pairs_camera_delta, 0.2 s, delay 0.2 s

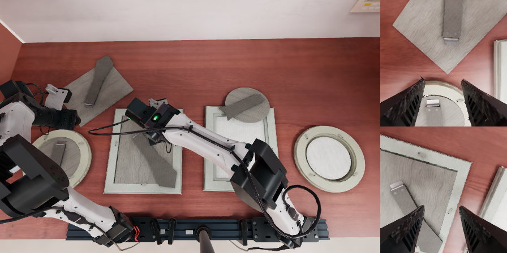R -80 19 759, -2 8 100, 97 -23 4, 66. L -429 -26 786, 4 3 100, 99 15 -4, 66. Camera 795, -2 -34 -94

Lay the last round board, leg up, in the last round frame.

R: position x=+40 y=-26 z=+2 rotation rx=+1.3 ry=+4.8 rz=+10.1 grip=+1 | L: position x=+15 y=-58 z=+23 rotation rx=+0.0 ry=+0.6 rz=-0.7 grip=+1
